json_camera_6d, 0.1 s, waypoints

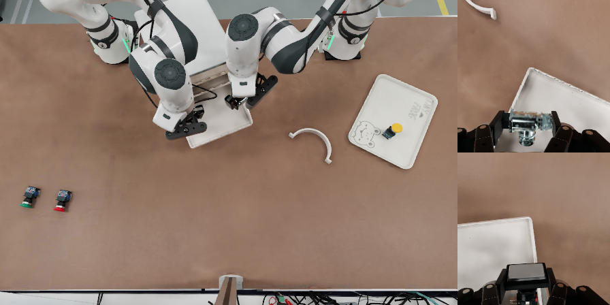R -153 -103 949, -6 21 98, -95 27 -12, 52. L 46 -180 952, 3 31 95, -68 70 -20, 61. Camera 1045, -3 -33 -94
{"right": {"position": [-0.153, -0.103, 0.949], "rotation": [0.293, 0.939, -0.183, -0.954, 0.275, -0.118], "gripper": 0.052}, "left": {"position": [0.046, -0.180, 0.952], "rotation": [0.731, 0.642, -0.233, -0.682, 0.703, -0.203], "gripper": 0.061}}

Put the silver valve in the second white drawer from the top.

{"right": {"position": [-0.101, -0.109, 0.961], "rotation": [0.298, 0.941, -0.162, -0.951, 0.279, -0.133], "gripper": 0.013}, "left": {"position": [0.095, -0.213, 0.944], "rotation": [0.723, 0.661, -0.198, -0.690, 0.694, -0.203], "gripper": 0.020}}
